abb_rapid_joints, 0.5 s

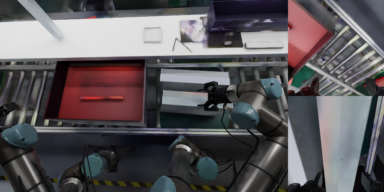R joints 49 -115 115 -76 -63 228, 358 -271 309, 13 49 -86, -99 7 -11, 75. L joints 120 -121 107 -106 -84 -10, 249 629 461, 39 34 -86, -66 75 0, 88. Camera 156 -27 1037, 28 7 -96, 2 -100 -7
T_ROB_R: MoveAbsJ [49.1,-115.0,115.2,-75.7,-62.6,228.3], vmax, fine, tool0;
T_ROB_R: g_MoveTo 75.4;
T_ROB_L: MoveAbsJ [120.1,-121.2,107.2,-106.4,-84.2,-10.0], vmax, fine, tool0;
T_ROB_L: g_MoveTo 87.6;

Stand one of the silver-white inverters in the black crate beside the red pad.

T_ROB_R: MoveAbsJ [49.6,-114.0,119.0,-80.4,-62.8,228.9], vmax, fine, tool0;
T_ROB_R: g_MoveTo 87.3;
